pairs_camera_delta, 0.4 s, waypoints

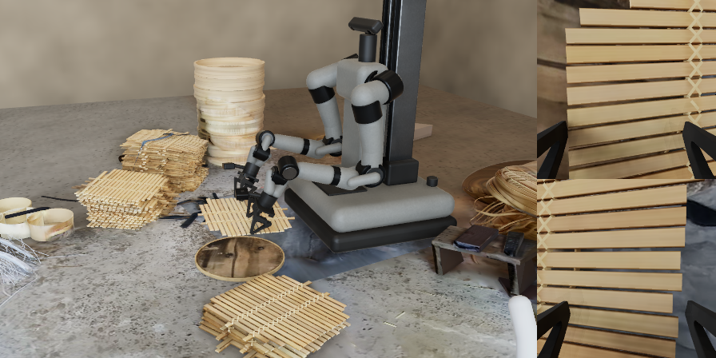R -111 67 2107, -41 91 -1, -27 -11 96, 90. L -59 149 1875, -51 76 40, -16 -54 83, 90. Base. Camera 908, 0 -94 -34

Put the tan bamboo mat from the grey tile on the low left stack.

R: position x=+0 y=+0 z=+0 grip=-1 | L: position x=+0 y=+0 z=+0 rotation rx=+0.1 ry=+0.0 rz=+0.0 grip=-1 | base forward=+14 left=+7 turn_left=+2.2
